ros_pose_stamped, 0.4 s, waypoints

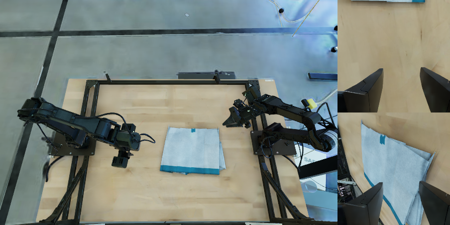R 71 -264 84, -25 75 -61, 3 -62 -78, 38. L -63 195 128, -5 -30 -95, -99 16 0, 39. Camera -298 38 1049, 41 -1 -91, -1 -100 1
right_pose: {position: {x: 0.0707, y: -0.2637, z: 0.0844}, orientation: {x: -0.894, y: -0.068, z: 0.108, w: 0.430}}
right_gripper: {position: 0.0380}
left_pose: {position: {x: -0.0632, y: 0.1952, z: 0.1282}, orientation: {x: 0.641, y: -0.751, z: 0.101, w: 0.119}}
left_gripper: {position: 0.0386}

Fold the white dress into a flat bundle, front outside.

right_pose: {position: {x: 0.0708, y: -0.2637, z: 0.0844}, orientation: {x: -0.894, y: -0.068, z: 0.108, w: 0.430}}
right_gripper: {position: 0.0382}
left_pose: {position: {x: -0.1246, y: 0.0549, z: 0.0741}, orientation: {x: 0.658, y: -0.737, z: 0.106, w: 0.112}}
left_gripper: {position: 0.0381}
